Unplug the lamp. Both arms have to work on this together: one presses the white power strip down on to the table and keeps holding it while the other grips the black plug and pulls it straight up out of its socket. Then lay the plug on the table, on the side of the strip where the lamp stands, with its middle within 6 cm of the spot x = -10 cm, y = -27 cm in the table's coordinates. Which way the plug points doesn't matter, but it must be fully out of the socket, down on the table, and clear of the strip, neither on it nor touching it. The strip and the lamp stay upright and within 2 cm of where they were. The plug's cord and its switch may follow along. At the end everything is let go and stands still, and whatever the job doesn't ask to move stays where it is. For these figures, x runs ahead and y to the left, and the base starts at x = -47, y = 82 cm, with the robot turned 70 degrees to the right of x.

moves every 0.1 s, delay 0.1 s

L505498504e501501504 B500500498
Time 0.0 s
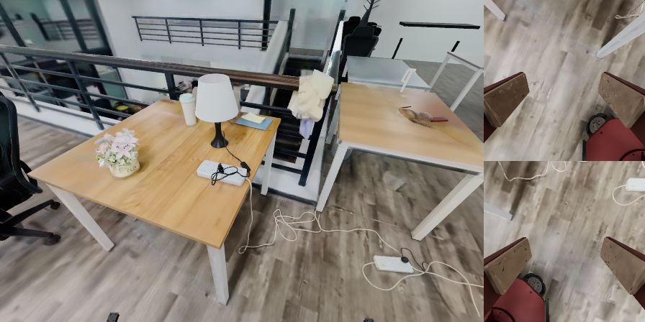C538 R599724294499591541600502498074e604640194 L395724294499591541600500503074e390640195 E500538

R502501499 L518494515500501497500e502502514
R502500500 L536486529499503493500e504504528
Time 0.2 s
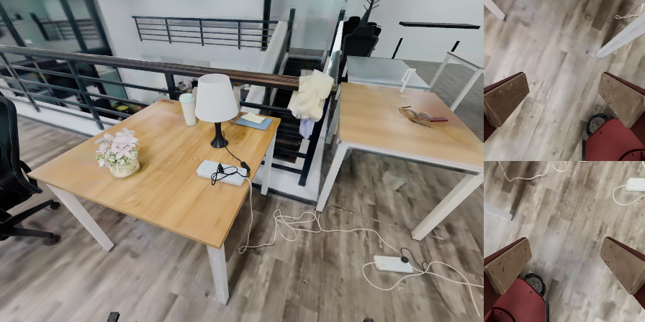C538 R599724294499591541600502498074e603640194 L397723296500591541600499503074e391640197 E500538

L553476539498505491500e507504542
L566466546498508490500e509502552
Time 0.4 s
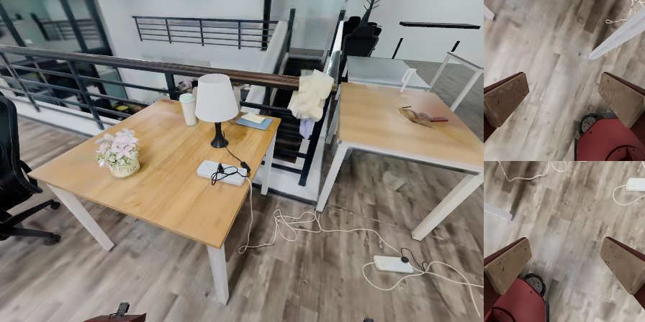C538 R599724294499591541600502498074e603640194 L406720302507592539600492501074e392641204 E500538

L577454548497511489500e510497563
L582443544496514490500e512491569
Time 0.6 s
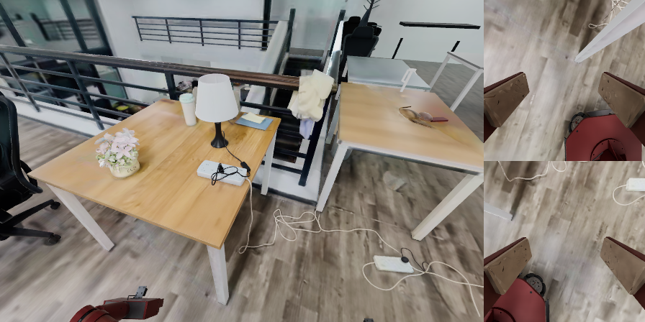C538 R599724294499591541600502498074e603640194 L422711312517592536599484494074e394641216 E500538

L583432538496517492500e514483574
L577426526496520495500e514475575
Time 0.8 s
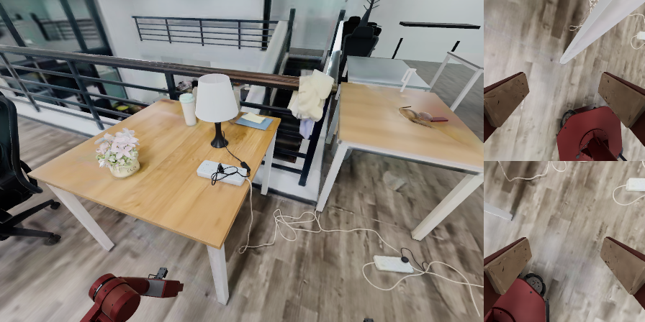C538 R599724293499591541600502498074e603640194 L440698320528591530596476483074e397638231 E500538

L568422515496523500500e515466575
L555423504495524505500e516457572
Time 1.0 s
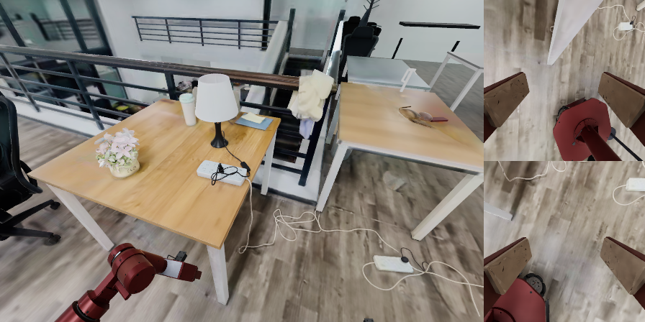C538 R599724293499591541600502498074e603640194 L457682324535591521591472469074e400632247 E500538

L539426495496524509500e516451565
L524430492498522512500e515448556
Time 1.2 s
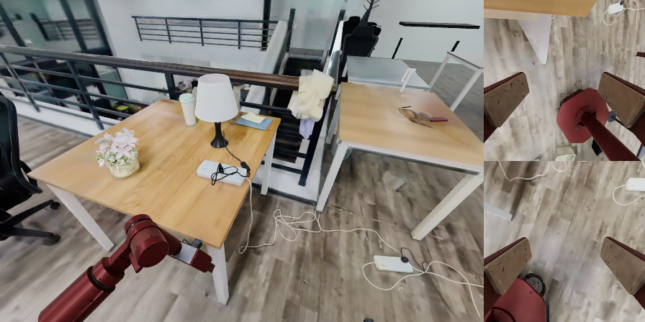C538 R599724293499591541600502498074e603640194 L468666323534594511585475454074e404623262 E500538

L510439488499520514500e514448547
L500446488500517516500e513449538
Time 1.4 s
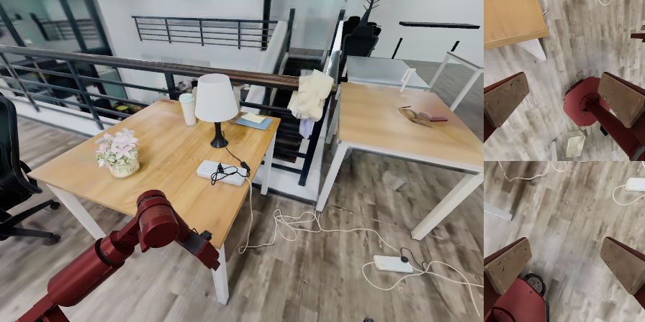C538 R599724293499591541600502498074e603640194 L473649319523597502576483438074e408609275 E500538

L493453491500514516500e512452530
L490462493500511514500e510460522
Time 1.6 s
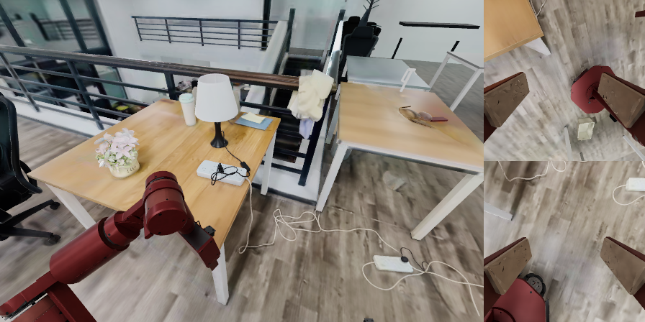C538 R599724293499591541600502498074e603640194 L472638316511599500570492429074e410599282 E500538

L491472495501508511500e507470514
L493484499501504506500e503483508
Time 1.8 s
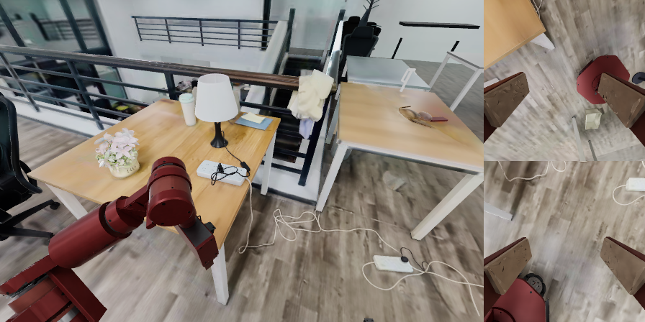C538 R599724293499591541600502498074e603640194 L470633315504600500567497426074e412594285 E500538

L497494501e501493503
hold
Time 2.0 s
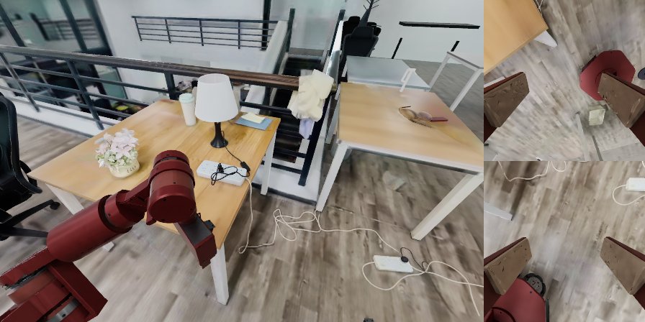C538 R599724293499591541600502498074e603640194 L469630315501600500565499424074e412591286 E500538

hold
L499501502
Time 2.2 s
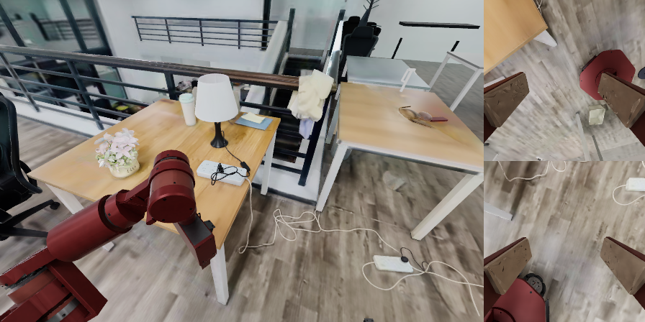C538 R599724293499591541600502498074e603640194 L469631314501600500565499424074e412591286 E500538

L499501502
hold
R487494509501498502500e497501505
R451474533505491506500e490505519
R407445558510481511500e481507536
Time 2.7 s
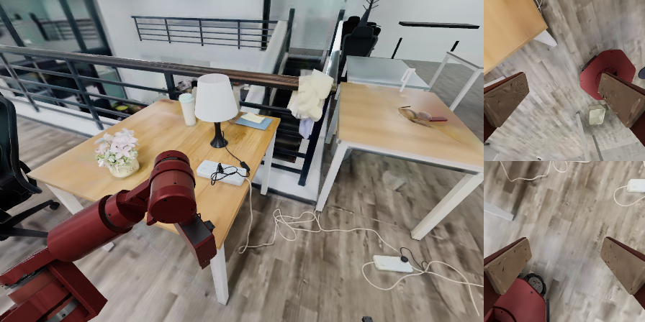C538 R594722297496591542600504501074e602641197 L469631314501600500565499424074e412591286 E500538

R374415569514473514500e474506552
R422444541510483509500e484503533
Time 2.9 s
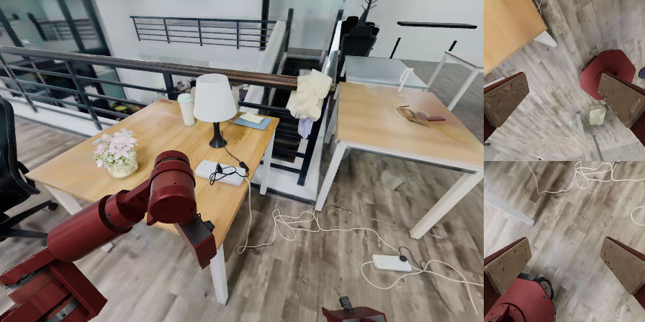C538 R564702314475584548596515525074e597642207 L469631314501600500565499424074e412591286 E500538

R416431531512479508500e482499536
R374389530518466509500e472496556
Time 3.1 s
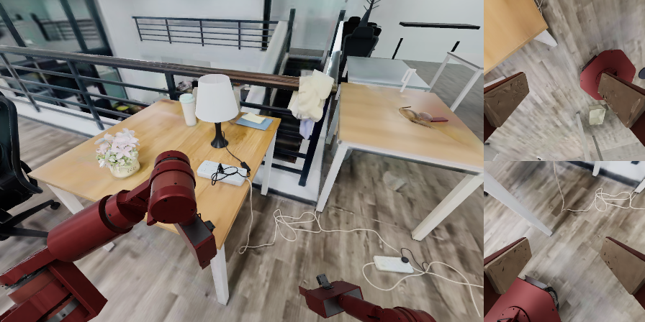C539 R548691319463579549590517540074e592642217 L468631315501600499565499424074e412591286 E500538

R419423517513478506500e481496537
R429428501513478504500e482492535
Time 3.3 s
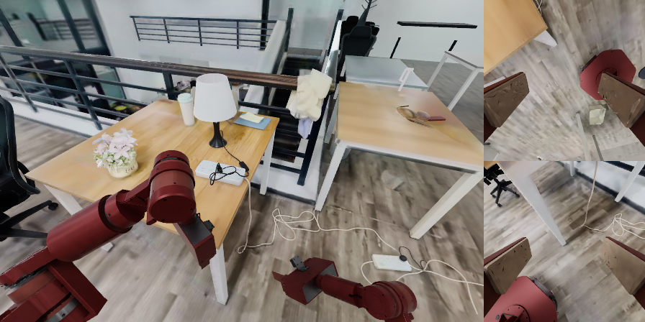C538 R525667326448569551579515559074e588641225 L469631315501600500565499424074e413591287 E500538

R409406488518469503500e477488545
R421410481518471502500e478486542
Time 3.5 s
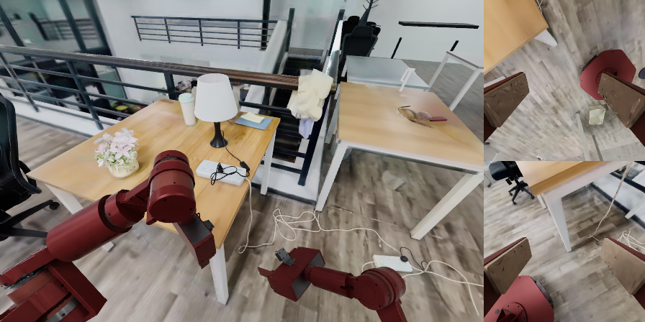C539 R507648323436561546563508577074e584639233 L468631315500600500565499424074e412591286 E500538

R456447484511482501500e487490526
R484482494504494501500e495496509
